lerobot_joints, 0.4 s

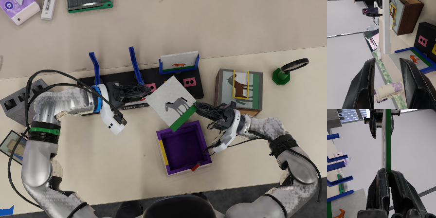R joints -42 -64 53 20 -39 -55 -52, 294 -89 172, 37 87 31, 2 -35 94, 5. L joints -78 58 -58 34 11 -69 -16, 329 34 215, 15 -92 -36, -2 36 -93, 28. Camera 70 17 958, 28 -3 -96, -11 -99 0
{"right_j1.pos": -41.6, "right_j2.pos": -63.9, "right_j3.pos": 52.6, "right_j4.pos": 20.4, "right_j5.pos": -38.7, "right_j6.pos": -54.6, "right_j7.pos": -51.9, "right_grip.pos": 6, "left_j1.pos": -77.7, "left_j2.pos": 58.0, "left_j3.pos": -58.2, "left_j4.pos": 33.5, "left_j5.pos": 10.9, "left_j6.pos": -68.7, "left_j7.pos": -15.7, "left_grip.pos": 34}

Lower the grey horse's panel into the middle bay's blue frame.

{"right_j1.pos": -41.8, "right_j2.pos": -63.7, "right_j3.pos": 52.7, "right_j4.pos": 20.5, "right_j5.pos": -38.8, "right_j6.pos": -54.8, "right_j7.pos": -52.1, "right_grip.pos": 0, "left_j1.pos": -77.8, "left_j2.pos": 56.8, "left_j3.pos": -58.3, "left_j4.pos": 32.9, "left_j5.pos": 11.2, "left_j6.pos": -67.0, "left_j7.pos": -15.9, "left_grip.pos": 36}
